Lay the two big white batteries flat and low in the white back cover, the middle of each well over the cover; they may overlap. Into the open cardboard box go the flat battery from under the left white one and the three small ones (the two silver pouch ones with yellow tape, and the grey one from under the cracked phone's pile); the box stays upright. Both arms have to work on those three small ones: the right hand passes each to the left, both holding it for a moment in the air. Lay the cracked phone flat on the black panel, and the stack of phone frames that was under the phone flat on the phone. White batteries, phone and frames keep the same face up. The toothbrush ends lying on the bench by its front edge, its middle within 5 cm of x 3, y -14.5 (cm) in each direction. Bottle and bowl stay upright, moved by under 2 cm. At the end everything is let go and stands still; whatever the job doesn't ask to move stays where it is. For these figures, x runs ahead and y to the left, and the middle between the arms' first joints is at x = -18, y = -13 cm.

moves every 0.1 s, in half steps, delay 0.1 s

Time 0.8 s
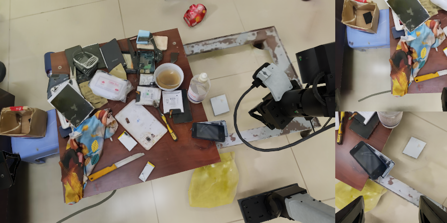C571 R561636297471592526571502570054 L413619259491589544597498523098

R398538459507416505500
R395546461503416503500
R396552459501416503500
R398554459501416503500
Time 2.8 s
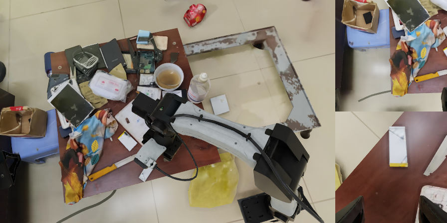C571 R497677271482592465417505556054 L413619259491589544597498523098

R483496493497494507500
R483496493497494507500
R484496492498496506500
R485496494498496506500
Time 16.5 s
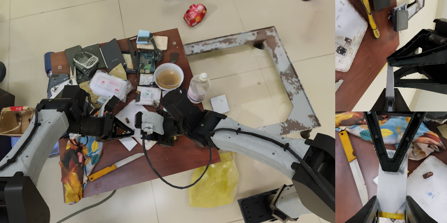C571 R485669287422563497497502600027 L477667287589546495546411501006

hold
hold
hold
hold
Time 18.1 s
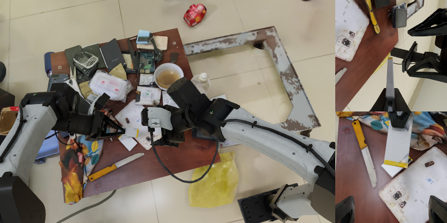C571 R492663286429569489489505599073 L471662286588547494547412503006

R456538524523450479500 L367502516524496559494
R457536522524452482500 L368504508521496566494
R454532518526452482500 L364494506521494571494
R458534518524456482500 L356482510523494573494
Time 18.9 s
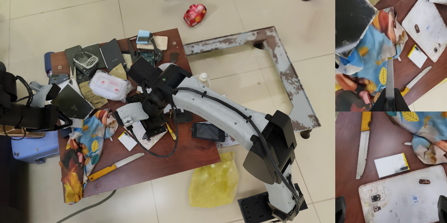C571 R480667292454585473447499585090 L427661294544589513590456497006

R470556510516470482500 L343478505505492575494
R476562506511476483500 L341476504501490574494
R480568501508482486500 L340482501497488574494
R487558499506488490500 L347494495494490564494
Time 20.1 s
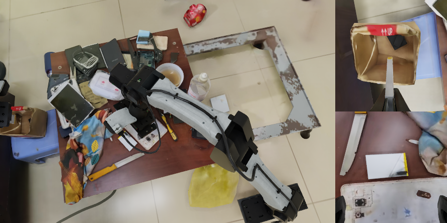C571 R475677293469591471434501575090 L383659296483597517598517505006

R499496502 L485504494496500505494
R499496502 L488504493
L489502496
L493500497
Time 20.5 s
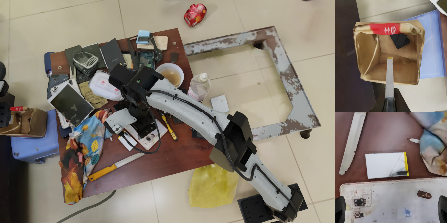C571 R474677293469591472433500574090 L381659295481597515598518504006

hold
hold
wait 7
R496522490500494500500 L491528507502502501494
R489544478499488497500 L480556512502504501494
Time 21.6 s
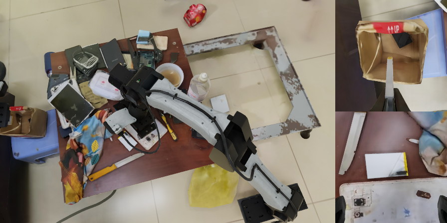C571 R474677293469591472433500574091 L381659295481597515598519504006

R485568466498484495500 L477596510
R482584458496480494500 L485630500490504494494
R484578464496486494500 L490634498488504493494
R490566472498492495500 L494622498490502494494
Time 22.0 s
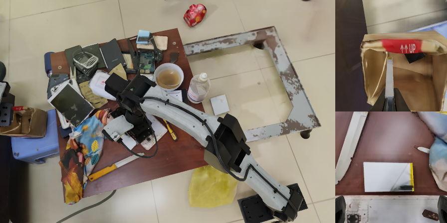C571 R471686289472591469428501569091 L375671300478596519597522504006

R495546485 L497594497493502495494
R500534489 L500576496493502495494
R503530493 L504552491493502495494
R503532493 L506536490495502496494
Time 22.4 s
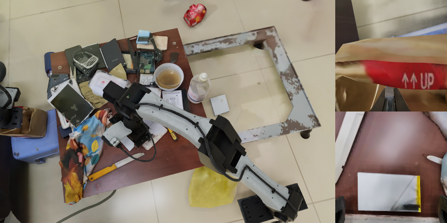C571 R470691287473591469426501567091 L373683301478596517598521503006

R506530491 L509524488
R506524491 L509520488
R506520491 L510520487496500494494
R506516491 L509518488
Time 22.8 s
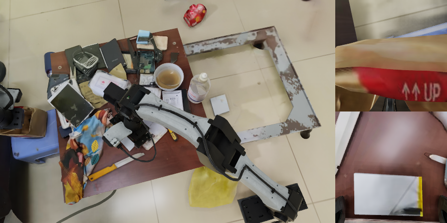C571 R470693287473591469426501567091 L372685301479596517598521503006

R504514491 L508514490
R506514491 L509512495
R505512493 L507506498
R505512493 L504502501
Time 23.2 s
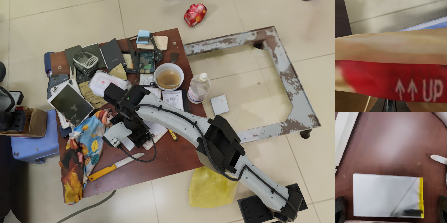C571 R469694287473591469426501567091 L373687299480597515598520503006

R507510492
R507510492
R507510494
R507510494
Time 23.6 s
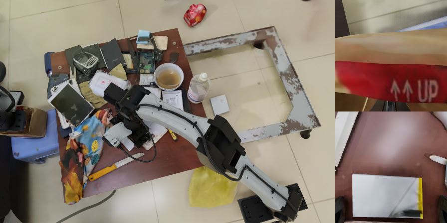C571 R469694287473591469426501567091 L374687300481597515598519503006

R505510493
R507510494
R507510494
R505510493
R505510493
R504510495
R505510493
R504510495
R504510495
R504510495
R504510495
R504510495
R504510495499500497462 L500500500499500502516
R504508495499500497462 L500498500499500502516
R509508495498500495482 L500498500499500502512
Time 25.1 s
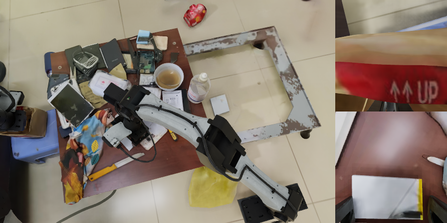C571 R469694287472591469426500567067 L374687300481597515598519503015

R508508497500500496491
R507506498500500496491 L500438504507500505500
R507506498500500496491 L500378511515500510500
R507506498 L524340505517502505500
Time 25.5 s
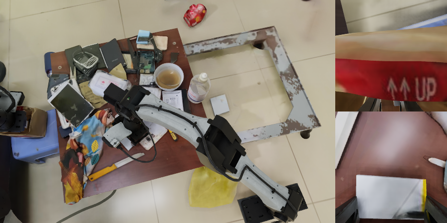C571 R469694287472591469426500567063 L374687298482598513598518502021

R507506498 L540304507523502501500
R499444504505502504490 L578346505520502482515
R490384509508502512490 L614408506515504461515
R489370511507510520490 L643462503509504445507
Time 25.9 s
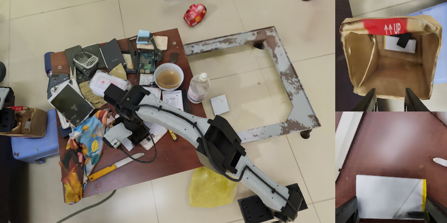C571 R470694286473591468426502567063 L378669295485598514599515502028

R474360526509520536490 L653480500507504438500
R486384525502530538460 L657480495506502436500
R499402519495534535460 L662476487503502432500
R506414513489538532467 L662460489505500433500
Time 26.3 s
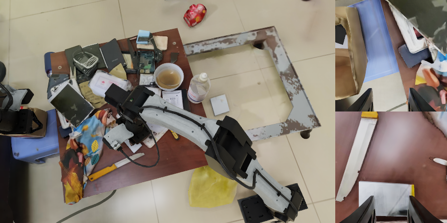C571 R472688284470590470430501572024 L401671292518598510598482500035

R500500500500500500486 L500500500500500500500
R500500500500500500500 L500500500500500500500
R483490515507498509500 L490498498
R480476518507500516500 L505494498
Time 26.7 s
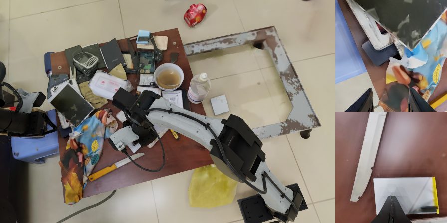C571 R476690282471590468436507576000 L410672291529595508596471500035

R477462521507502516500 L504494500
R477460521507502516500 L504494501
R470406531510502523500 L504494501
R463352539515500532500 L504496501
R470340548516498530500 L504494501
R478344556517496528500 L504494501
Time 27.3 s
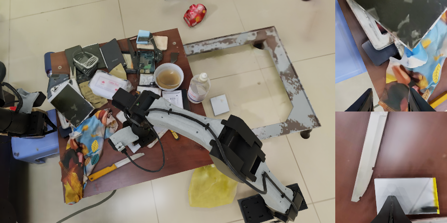C571 R476688282471591468435506576000 L410672291529595507596471500035

R496372563516492526540 L503494503
R510402573515490521540 L503496503
R506444561512490518540 L502496505
R494476547509488514540 L500496504
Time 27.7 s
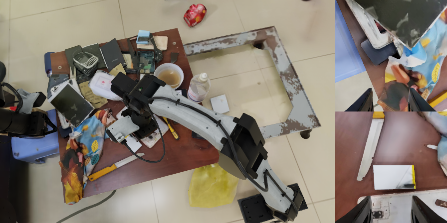C571 R477677286470591470433503574039 L410672291530595507595470500035

R491490529506492511535 L500496504
R487488521506494511515 L500496504
R487476521506498511500
R490474520504498510500
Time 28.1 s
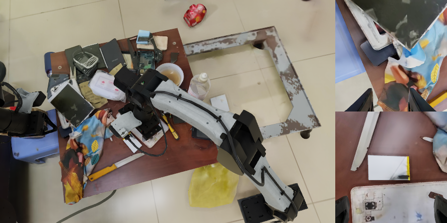C571 R478678290470591470431501572083 L410672291530595508595470500035

R490472520504498510500
R487472521506500513500
R490476515504500510500
R494482509502500507500
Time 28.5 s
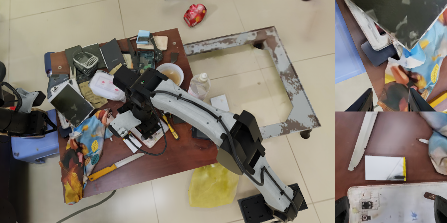C571 R477677291469591471430499571083 L410672291530595508595470500035

R494482509502500507500
R495484507
R497488501
R496490499
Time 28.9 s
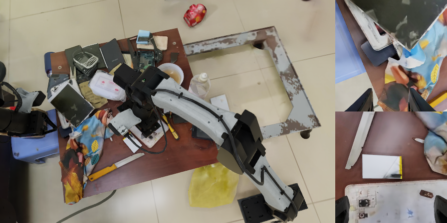C571 R477676292468590472430497571083 L410672291530595508595470500035

R496492499
R496492499
R498492499
R498494499
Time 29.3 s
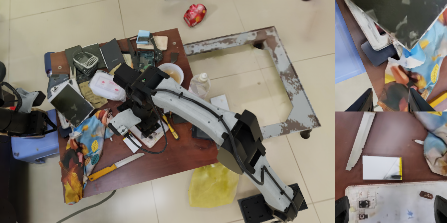C571 R477675292467590471430497571083 L410672291530595508595470500035

R498494499
R500494500
R500494500
R500494500
R500494500
R500494500
R500494500
R500494500
R500494500
R500496500
R500514489500500496500
R497534480498500493500
R500554472498502488500
R505574459494502483500
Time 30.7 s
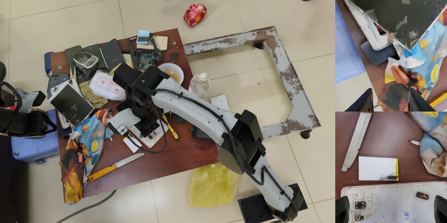C571 R476675293465590472430495571083 L410672291530595508595470500035

R504578457494500483500
R501572464496502483500
R502568473497502486500
R504570478497504486500
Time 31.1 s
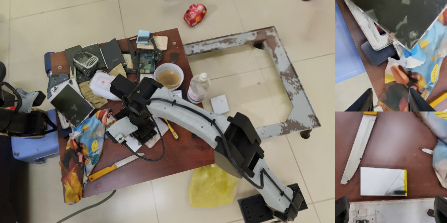C571 R474682288467590471429497570083 L410672291530595508595470500035

R512566481496502483500
R516558482496502483500
R516554487496502483500
R518554488496502483500
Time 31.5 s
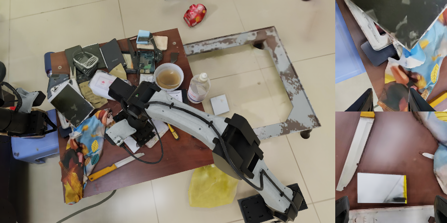C571 R472684287467590471429496571083 L410672291530595508595470500035

R516554487495502485500
R516554487495502485500
R516552487495502485500
R512542492496500488500
R508530497498500493500
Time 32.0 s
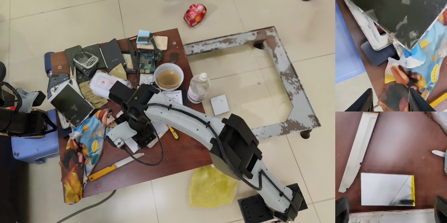C571 R474688285470591471430500571083 L410672291530595508595470500035

R504514500
hold
hold
hold
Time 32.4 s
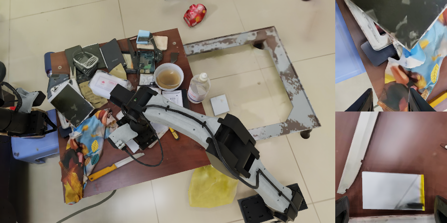C571 R475691285473592470430503571083 L410672291530595508595470500035

hold
R496506500
R491512501
R494520500
R494524498
R496518499
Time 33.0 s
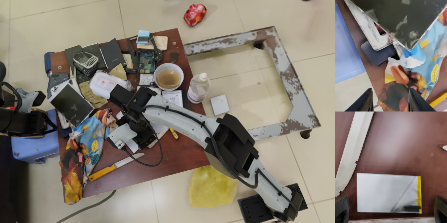C571 R474692286472591471430502571083 L410672291530595508595470500035

R499510497
R501506498
R501506498
R501506498
R501506498
R501506498
R501504498
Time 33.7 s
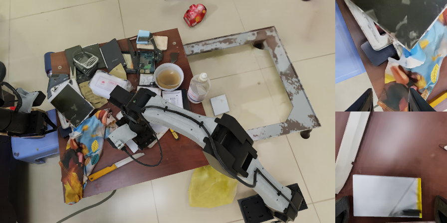C571 R474693286472591470430502571083 L410672291530595508595470500035

hold
hold
hold
R501502498498500499490
R500502500498500499490
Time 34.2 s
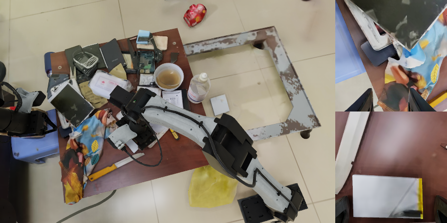C571 R474694285472591470430502571081 L410672291530595508595470500035

R501502498498500499472
R501502498498500499477
R500502500498500499489
R500502500500500500489
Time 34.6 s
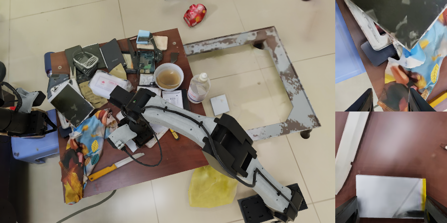C571 R474694286472591470430502571063 L410672291530595508595470500035

R497500501500500500489
hold
hold
hold
hold
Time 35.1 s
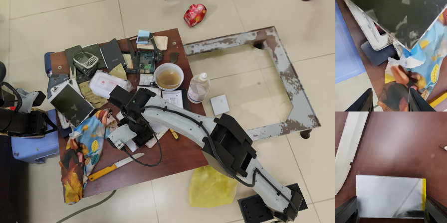C571 R473694286472591470430502571063 L410672291530595508595470500035

hold
R491440505505500509490 L523494496500500489500
R483380510509500514490 L548488493501502481500
R483354510509506521490 L587480492503502465500
R481342516509512527490 L621472488504502452500
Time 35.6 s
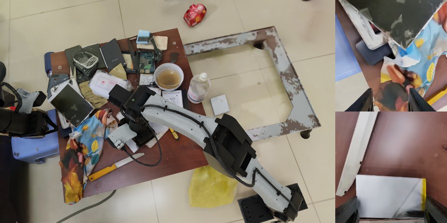C571 R474690285474591469430504571063 L413671291534594508594466500035

R497378507502520527490 L646462480502502441500
R504404506498526527490 L651444482504500437500
R515428500492530525490 L650434484504496437500
R525448497487532521490 L650434484502496436500
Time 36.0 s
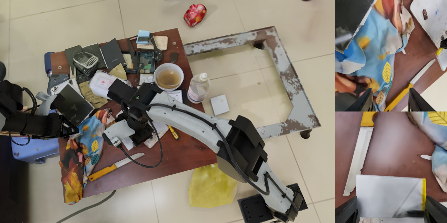C571 R472681285464589473436498577063 L432670289558581505582442498035

R528452500486536520490 L649436482498496435500
R528448500485538522490 L644440484495496436500
R523430503487540527490 L637450485494494444500
R521420502487540532490 L629458489496494451500
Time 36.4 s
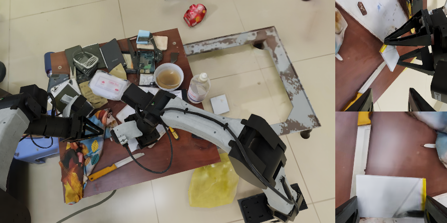C571 R476684284454585474450499587063 L455666287579562502562421499035

R520412504487544533490 L602468487492494465500
R523414503487544533490 L577476485491494475500
R525418501485548533490 L544478487493492484500
R529422503484550535490 L523476485494492489500
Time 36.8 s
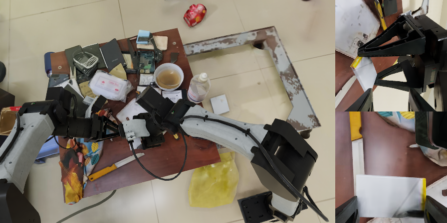C571 R478679285437576483470497595063 L470666287587550502550413499035

R529426503484546530490 L512472485495494491500
R528432507483540526490 L510474487498496493500
R520440510491528518490 L510476487
R515448510497518514490 L510476487
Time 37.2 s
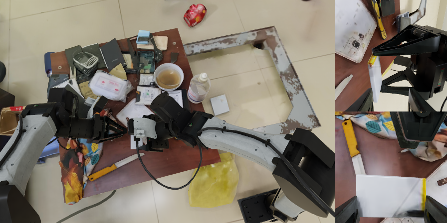C571 R481675284427567491488501599063 L471666287588548502548412503035

R510450513502512512490 L508480490
R510448513506508511490 L507490494
R507446514508508512490 L503498497
R507446514510506513490
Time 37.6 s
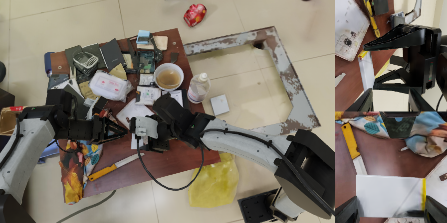C571 R482675284426566492495506600063 L472663285589546504546411503035

R506450513509504510490
R503466508506502507490
R503484503
hold
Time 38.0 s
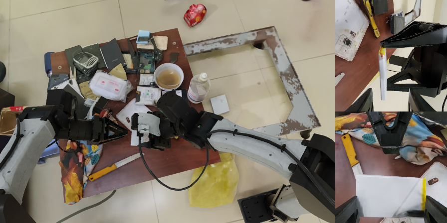C571 R482669285422563496496503600063 L472663285589546504546411503035

hold
hold
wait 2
L515518500499502504500
L532536502
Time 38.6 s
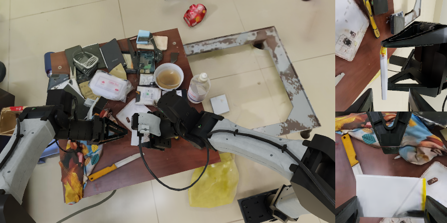C571 R482669285422563496497502600063 L472663285589546504546411503035

L539540498494500504500
L536538495490498504500
L519526497490496504500
L505516498490496504500
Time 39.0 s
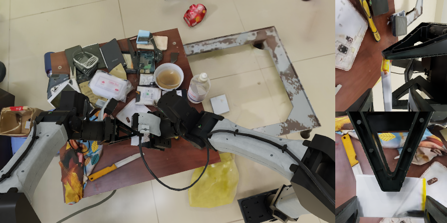C571 R482669285422563496497502600063 L479667286589546503546411500035

L497510501494496504486
L495508502496498505486
L495508502499498504481
L495508502499498504488
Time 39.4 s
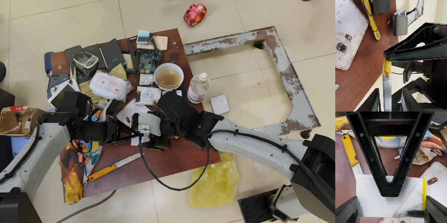C571 R482669285422563496497502600063 L480668285589546502546411503019

L495506502499500504484
L496506500499500504489
L497504501499500502494
L497504503499500502494
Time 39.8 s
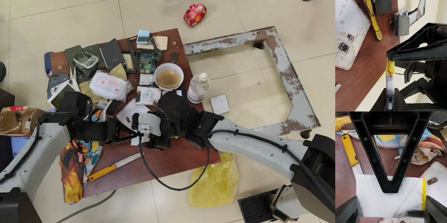C571 R482669286422563496497502600063 L479668285588547503547412503006

L497502503499500502494
L497502503
L497502503
L497502503
L499502504
L499504504
L499504504
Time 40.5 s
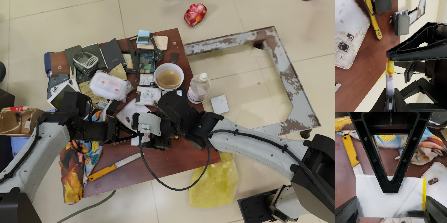C571 R482668285422562496497503600063 L479668285588547502547412503006

L499504504
L499504502
L499504502
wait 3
R498500499500500500526
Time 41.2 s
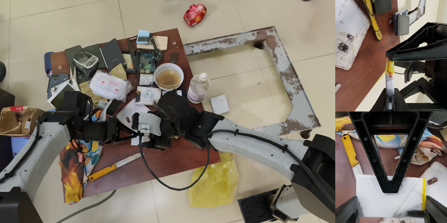C571 R482668286422562496497503600063 L479668285588547502547412502006

R498500499500500500526
R500500500500500500516
L504490500500500494494
R522482500 L505486498501500492494
